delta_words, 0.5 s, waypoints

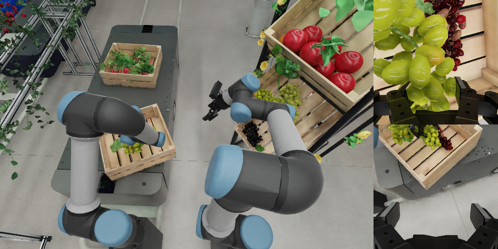R 96 836 612, -53 84 12, 36 10 93, 85. L -271 1126 701, 2 96 27, -16 -27 95, 42. Camera 1312, -1 84 54, 100 1 0

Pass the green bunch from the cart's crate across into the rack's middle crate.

R right 0 L right 61 up 131 near 7 cw 8 close 39
